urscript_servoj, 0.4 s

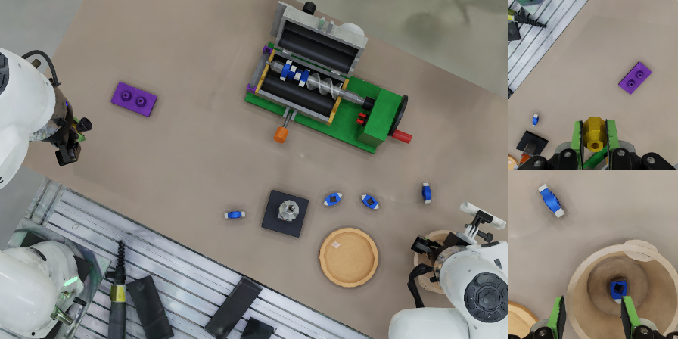R joints 30 -26 -19 -155 -18 141 28, 418 -327 97, 23 -1 -97, -2 -100 0, 52. L joints 0 -44 -6 -129 -5 85 -139, 303 356 344, 0 0 -100, 72 70 0, 23. Camera 275 16 1325, 10 5 -99, 44 -90 0
servoj([0.5278, -0.4564, -0.3245, -2.7131, -0.3123, 2.4611, 0.4801]) # right
rq_move(103) # right
servoj([-0.0086, -0.7758, -0.0975, -2.2500, -0.0786, 1.4899, -2.4336]) # left
rq_move(189) # left

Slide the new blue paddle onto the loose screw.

servoj([0.4716, -0.3829, -0.1067, -2.7479, -0.4763, 2.6426, 0.8665]) # right
rq_move(85) # right
rq_move(255) # left
